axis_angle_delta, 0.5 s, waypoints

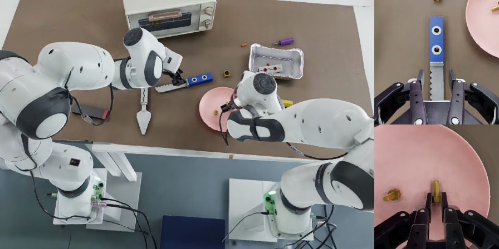R 323 -161 17, 23 15 -96, 52 -85 -1, 15. L 419 45 60, 16 -42 -89, -94 -34 -1, 43. Camera -223 -1 1111, 38 1 -92, 7 -100 2

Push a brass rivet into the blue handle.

right position: 2.1 1.6 6.7; rotation: 0.37 0.76 -0.54 18.9; gripper: 0.0
left position: 0.0 0.0 0.0; gripper: 4.4
